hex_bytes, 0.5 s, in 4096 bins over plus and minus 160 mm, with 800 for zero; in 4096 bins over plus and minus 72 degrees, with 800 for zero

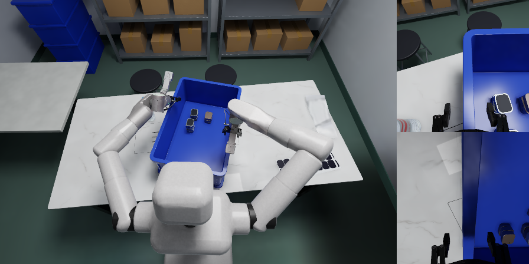R 155 952 544, 3 99 16, -97 0 22, 61. L -173 953 802, 16 69 71, 97 1 -23, 60. Camera 1193, -2 86 51, 100 2 0

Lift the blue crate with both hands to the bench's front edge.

3AD7F288080B94780403F5D87FB5327FA82A802000
